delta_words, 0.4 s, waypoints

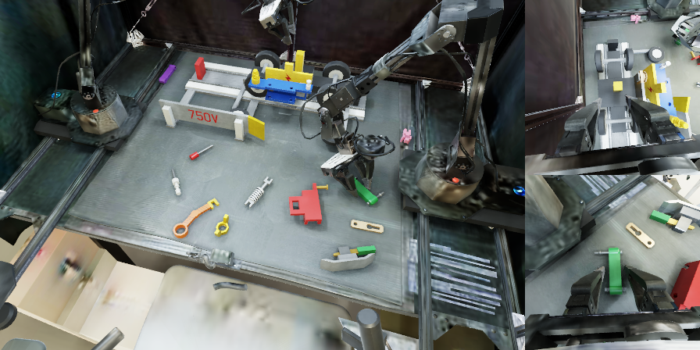R 244 695 463, 42 70 -57, -81 1 -59, 38. L 74 518 867, 57 81 -13, -24 2 -97, 46. Camera 708, -1 81 59, 100 1 0

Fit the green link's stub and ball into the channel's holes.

R left 10 up 5 away 7 tipaway 1 cw 1 tipleft 2 open 1 L right 1 down 9 near 14 tipnear 1 cw 1 tipleft 1 close 1
